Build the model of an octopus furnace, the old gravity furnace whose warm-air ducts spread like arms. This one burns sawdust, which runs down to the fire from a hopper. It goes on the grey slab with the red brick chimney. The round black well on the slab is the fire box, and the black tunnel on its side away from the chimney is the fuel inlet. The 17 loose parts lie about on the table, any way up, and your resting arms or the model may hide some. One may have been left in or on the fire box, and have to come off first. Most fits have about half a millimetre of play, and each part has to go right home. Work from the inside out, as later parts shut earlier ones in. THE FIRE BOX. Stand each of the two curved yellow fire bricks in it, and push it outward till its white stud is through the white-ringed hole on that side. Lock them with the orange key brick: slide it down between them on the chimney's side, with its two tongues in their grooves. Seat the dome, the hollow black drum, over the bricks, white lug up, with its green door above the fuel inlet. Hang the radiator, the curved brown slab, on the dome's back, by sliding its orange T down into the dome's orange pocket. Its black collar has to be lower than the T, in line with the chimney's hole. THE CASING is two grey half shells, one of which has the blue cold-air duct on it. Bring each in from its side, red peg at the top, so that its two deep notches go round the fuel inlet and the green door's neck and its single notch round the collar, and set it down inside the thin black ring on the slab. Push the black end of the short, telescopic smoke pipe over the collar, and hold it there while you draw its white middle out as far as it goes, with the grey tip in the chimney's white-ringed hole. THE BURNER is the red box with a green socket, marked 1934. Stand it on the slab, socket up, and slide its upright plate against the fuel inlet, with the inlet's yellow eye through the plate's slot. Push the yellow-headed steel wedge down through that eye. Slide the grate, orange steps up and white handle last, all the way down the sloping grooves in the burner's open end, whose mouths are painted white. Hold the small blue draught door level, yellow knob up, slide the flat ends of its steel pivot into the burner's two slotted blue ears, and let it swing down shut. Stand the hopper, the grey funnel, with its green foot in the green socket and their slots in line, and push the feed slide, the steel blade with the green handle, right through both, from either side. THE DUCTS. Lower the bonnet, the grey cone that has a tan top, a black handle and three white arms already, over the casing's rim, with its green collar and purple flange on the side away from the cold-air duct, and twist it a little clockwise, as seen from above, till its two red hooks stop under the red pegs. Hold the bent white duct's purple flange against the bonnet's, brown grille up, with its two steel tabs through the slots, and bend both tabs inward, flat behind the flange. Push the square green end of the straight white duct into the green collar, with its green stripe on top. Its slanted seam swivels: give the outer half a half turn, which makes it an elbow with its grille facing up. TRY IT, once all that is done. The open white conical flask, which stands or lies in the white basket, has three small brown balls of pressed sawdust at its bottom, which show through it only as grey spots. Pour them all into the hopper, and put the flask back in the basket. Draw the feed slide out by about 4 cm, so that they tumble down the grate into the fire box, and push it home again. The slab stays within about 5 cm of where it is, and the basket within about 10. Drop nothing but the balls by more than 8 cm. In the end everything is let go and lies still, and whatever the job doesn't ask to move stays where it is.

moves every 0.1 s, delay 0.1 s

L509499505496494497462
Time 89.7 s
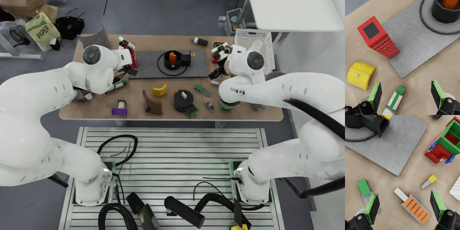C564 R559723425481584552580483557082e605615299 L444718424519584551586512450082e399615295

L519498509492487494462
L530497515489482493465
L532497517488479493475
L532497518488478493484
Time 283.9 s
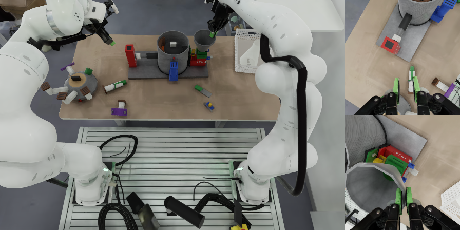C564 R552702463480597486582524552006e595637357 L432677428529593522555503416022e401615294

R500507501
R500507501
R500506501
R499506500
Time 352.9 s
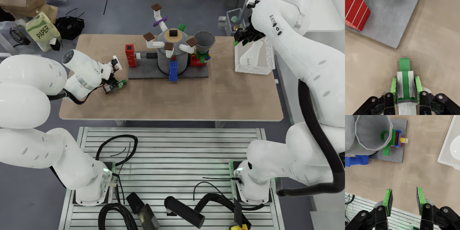C564 R574677427471593522594523524042e598616293 L426748417539590521547500412029e392616314

R463477488496480498514 L506479497502503501490
R458481486495476498505 L512475495504505502490
R454484486495475500500 L523472491508508503490
R456482486496476501500 L528471489511511504490
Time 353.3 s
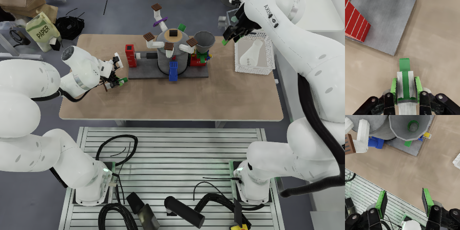C564 R559670421469595508583523550059e599615298 L430739416539589523542505409028e388616307

R456481485496475501500 L537467485514515506490
R455481485495475502500 L541464484516517508490
R455482487495475503500 L545461483516517509490
R456482487496475504500 L544462483516517510490
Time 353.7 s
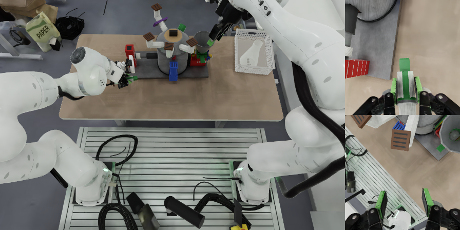C564 R540663414467594491559528575059e599616309 L447725411537587532518528406028e384617296

R454480486496476506500 L544461484516517511490
R454480485496476507500 L544461484516517512490
R455481486496476508500 L544461484516517512490
R455481486496476508500 L544461485516516513490
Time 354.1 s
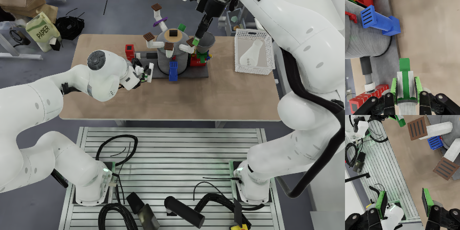C564 R521656408466590473526536589059e596619323 L467709404533584543486549414028e386618286

R454482485496477509500 L544461485515516513490
R454483484496477509500 L544461486515515514490
R468496487497486506500 L544460486515515515490
R482506490499494503500 L544461486515515515490
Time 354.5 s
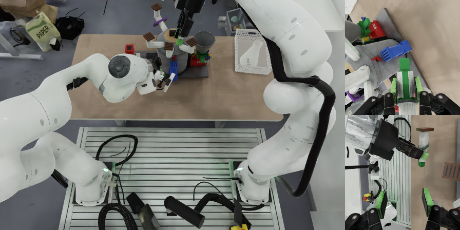C564 R502650401467584458492542590059e590625338 L487693398529580553455560434028e390618281

R496507495 L546461486514515516490
R498501496 L546461487514515516490
L536469491511511513490
L526477493508508510490
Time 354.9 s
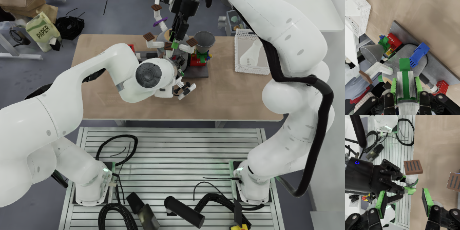C564 R499652399467584457489542590059e589626338 L506677392524574563429558459028e396618281

L510489500504504506490
L504495501
L498500502
hold
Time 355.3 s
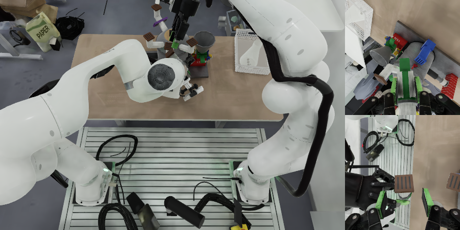C564 R499652399467584456489542590059e589625338 L511673391522573565423554466028e398617283

hold
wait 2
R498507496
R495515492499501500500
R492520491
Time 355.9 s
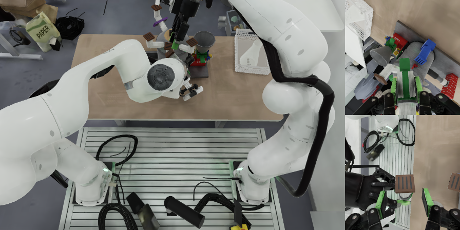C564 R499653398467583456489543590059e590625337 L511673391523573565423554466028e398617282

R492518492
R495513494
R496510495
R497506498
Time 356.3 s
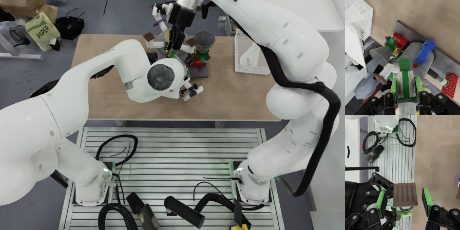C564 R496660394467583456489544589059e590623333 L511673391523573565423554466028e398617282

R498503499
R499501500500500500460
R499501500500500500460
R499501501500500500460
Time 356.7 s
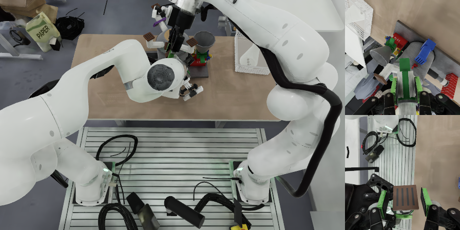C564 R496661394467583456489544589050e591622332 L511673391523573565423554466028e398617282

R499500501501500500460
R499500500501500500462
R499500500500500500462
R499501500500500500462
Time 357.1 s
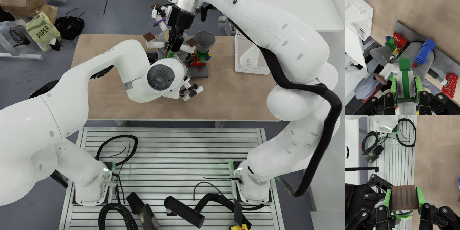C564 R496661394467583456489543590039e591622332 L511673391522572565423554466028e398617282

hold
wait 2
L501500500500500500514
L501500500500500500513
L501499500500500500513
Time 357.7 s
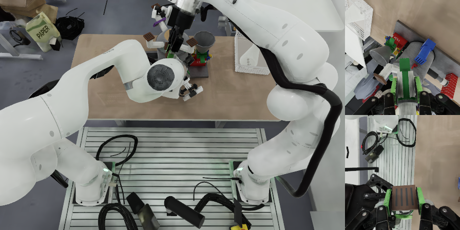C564 R496661394467583456489543590039e591622332 L511673391523572565423554466032e398617282

L500501500500499500506
R502499501 L497495495
L496489489
L491482481499499499500
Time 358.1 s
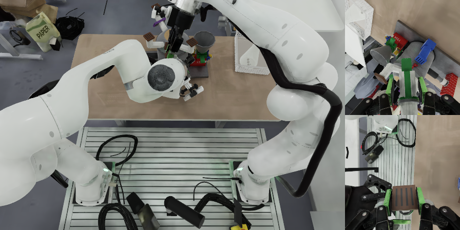C564 R496661394466583456489543590039e590622332 L511672390522572565424555466041e397617281

L488482476
L481487471496496496500
L477493466493492492500
R511487508500504501490 L470498472491490491500
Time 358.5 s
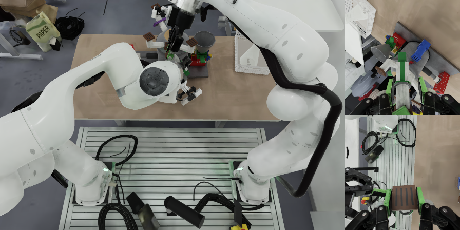C564 R496661394467583456489543590039e591622332 L506665380523573564428557460041e390620274

R521474516500507503490 L467501482491489490500
R534462523499512506490 L465502498491489490500
R538462525498516507490 L464502505491489490500
R536470536497518508490 L458501516489488490500
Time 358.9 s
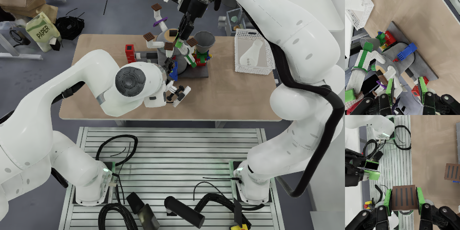C564 R506650402457581461500543590039e594621331 L492665374523577559445560442041e381625267

R533476543496518508490 L454501522489487489500
R525488553496517509490 L450501529488485489500
R522493557496516509490 L449501530488484489500
R519498558496515509490 L448500531487484489500
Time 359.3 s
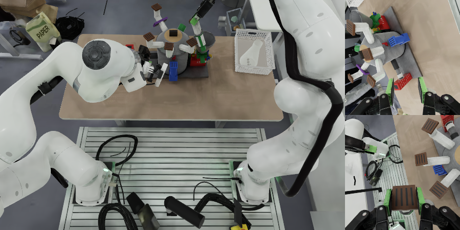C564 R519642422439573471518549585039e599622334 L473665384525582551470557423041e376628264

R518498559496515509490 L448500531487484489500
R517500560495515510490 L448500530487484490500
R516501560494515510490 L450500531487484491500
R514509560494515511490 L451500532487483492500
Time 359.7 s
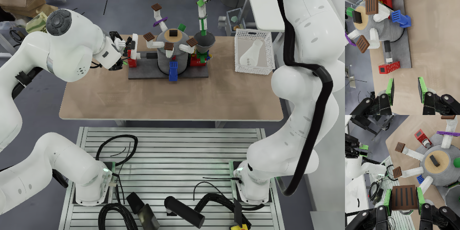C564 R527642447424563482530558576039e603629347 L450665397526587542499544410041e376627266

R511515559494515511490 L450500533487483492500
R505526555493514511490 L457503534486482492500
R502532553493513511490 L464507537485481492500
R500537551494513512490 L489518541486480493500
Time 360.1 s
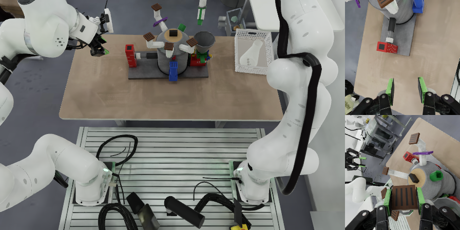C564 R531651471413549493535570562039e605639359 L429667411527591533529525408041e381622274

R500537549494513512490 L508525543486480493500
R499537546493512512490 L519524533489485495500
R498537546493511512490 L516517526493490497500
R496534538494509511490 L508505510497495498500
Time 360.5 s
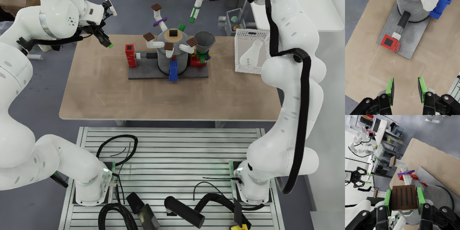C564 R530668491406534505532581548039e606649368 L431676427528593523553505415041e389616292

R493531528495508510490 L503501501
R491519508498504505490 L500499498
R491511495 L500499498
R495501492
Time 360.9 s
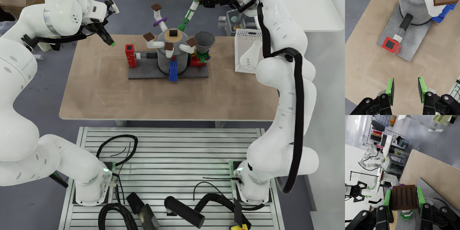C564 R528680499404525511527587541039e606657373 L432677428528593523555504417041e391616295

R499500498
R501502501
hold
hold
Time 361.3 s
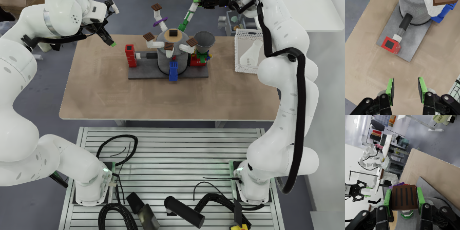C564 R527680498404525512528587541039e606655372 L432677428528593523555503417041e391616295

hold
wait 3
R499500499499501500490
R498501498
R498502498
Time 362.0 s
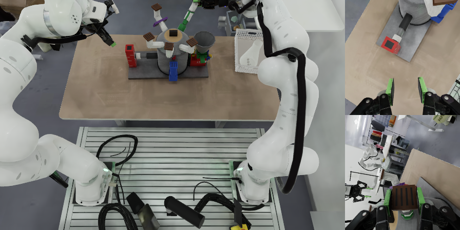C564 R527680498404525512528587540039e606654372 L432677428528593523555503417041e391616295

hold
R498502498
R497503496
R496504494
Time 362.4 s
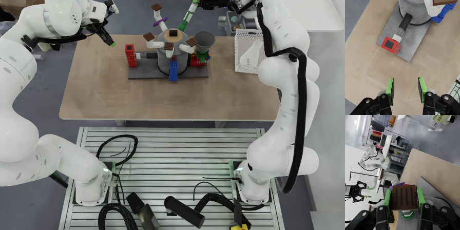C564 R526680497404525512528587540039e606653371 L432677428528593523555503417041e391616295

R496504495
R497504495
R497504495
R497504494
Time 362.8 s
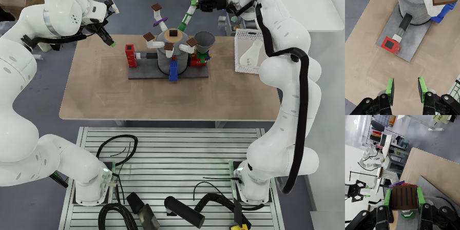C564 R524682495404525512528587540039e606651369 L432677428528593523555503417041e391616295

R496504494
R496504495
R497503496
R499502497
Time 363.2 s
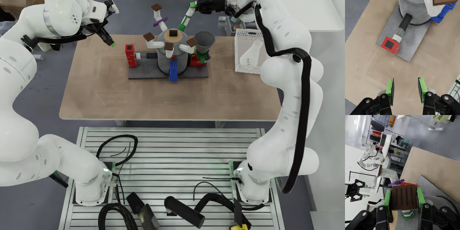C564 R523683493404525513528587540039e606649368 L432677428528593523555503417041e391616295

R498502497
R498502498
R498502498
R499502498
R499502498
R500500500
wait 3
R500500500499503499490
R501501500498505498490
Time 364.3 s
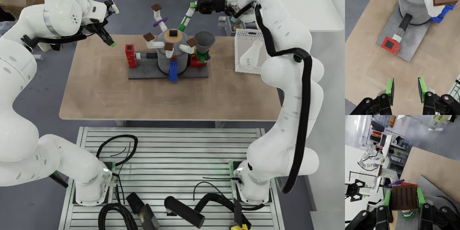C564 R523683493404525513528587540039e606648367 L432677428528593523555503417041e391616295

R502500499497509496490
R502501499496511495490
R503500498496513494490
R503500498497513494490
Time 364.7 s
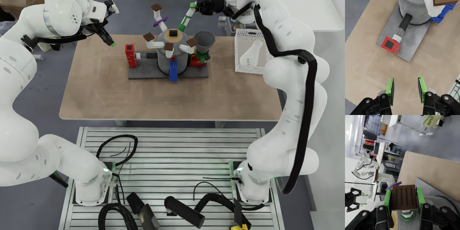C564 R524684493408531523538587532039e604642362 L432677428528593523555503417041e391616295

R503500498497513495490
R503501498496512495490
R502501498496512495490
R502500498496512494490
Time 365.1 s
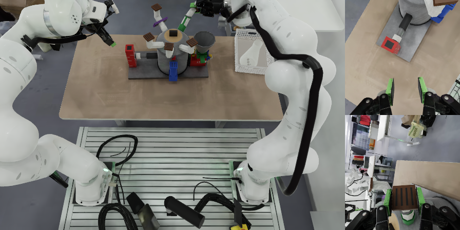C564 R525684492416540537549585520039e601634354 L432677428528593523555503417041e391616295

R502500498496512494490
R502500498496512494490
R503500498495512494490
R503500497496512494490
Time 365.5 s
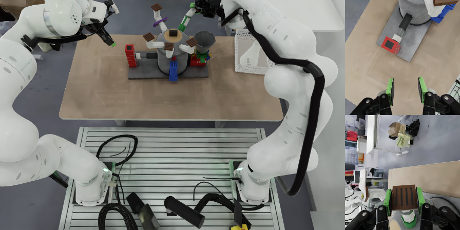C564 R526684491427549548558581506039e598630349 L432677428528593523555503417041e391616295

R502500497496512494490
R502500497496513494490
R502500497496512494490
R502500497496511495490
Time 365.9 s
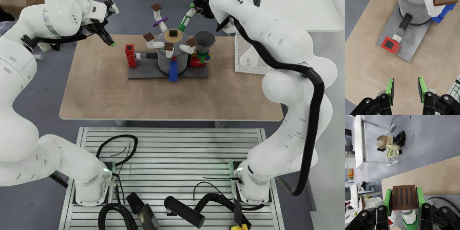C564 R527683491441557557565576491039e594628345 L432677428528593523555503417041e391616295

R502500497496510495490
R502500497496510495490
R502499497497510496490
R501500497497509496490
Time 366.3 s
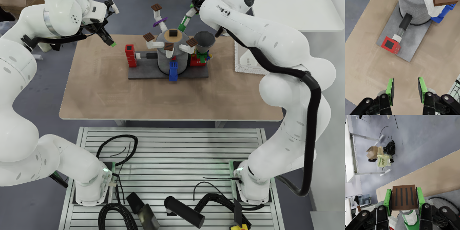C564 R527683490453564561567570478039e591627342 L432677428528593523555503417041e391616295

R501499497497509496490
R501499497497510495490
R501499497497510495490
R501499497497510495490
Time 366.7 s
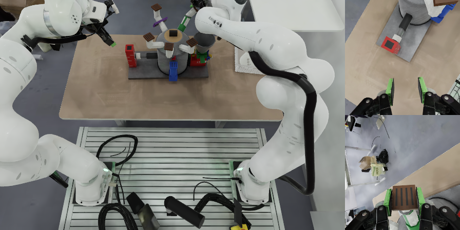C564 R528683489466569564568565467039e589626340 L432677428528593523555503417041e391616295

R501500497496510496490
R501500497496511495490
R500499497496511495490
R500499497496512494490
